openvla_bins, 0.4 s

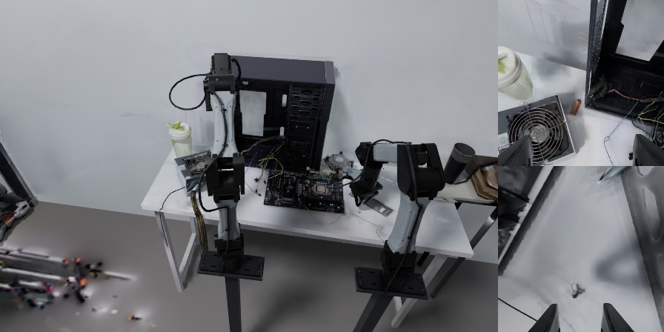R 418 135 1242, -1 75 66, 91 -27 32, 25. L -92 -210 1104, -11 -1 99, 99 -9 10, 57. Camera 979, 0 -74 -67

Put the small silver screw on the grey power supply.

127 138 135 127 128 128 63 128 128 128 128 128 128 148
